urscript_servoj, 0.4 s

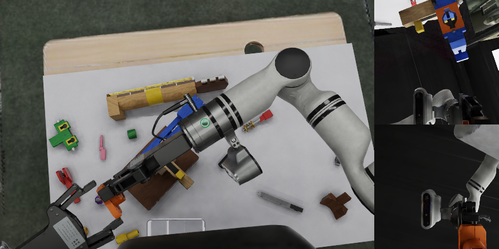R joints 41 119 -104 -54 115 88 153, 185 126 387, -45 89 -6, -29 -9 95, 30. L joints 43 -105 85 96 55 91 -232, 160 142 383, 50 -87 -6, 84 46 29, 62. Camera 147 14 1018, 19 -2 -98, -11 -99 0
servoj([0.7242, 2.0714, -1.8144, -0.9422, 2.0120, 1.5288, 2.6675]) # right
rq_move(134) # right
servoj([0.7478, -1.8396, 1.4786, 1.6835, 0.9647, 1.5918, -4.0537]) # left
rq_move(3) # left

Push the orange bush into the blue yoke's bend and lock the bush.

rq_move(255) # right
servoj([0.7414, -1.8401, 1.4793, 1.6847, 0.9682, 1.5908, -4.0577]) # left
rq_move(166) # left
